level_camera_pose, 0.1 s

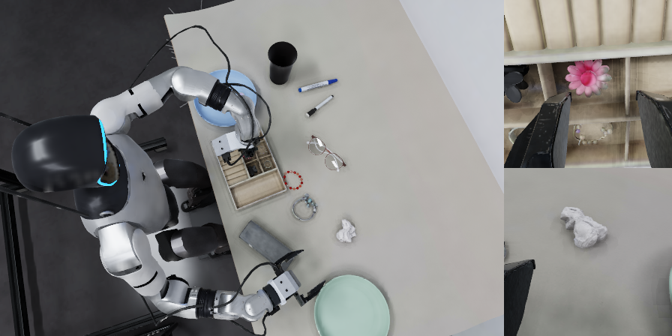R 145 825 -33, 83 21 52, 55 -13 -83, 83. L -13 875 293, -1 100 2, -30 -2 95, 35. Camera 913, 0 97 26, 100 0 0
R536706242583521552555487417083 L497719323499600502470498595035

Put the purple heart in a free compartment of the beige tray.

L496713333500600500447500585045
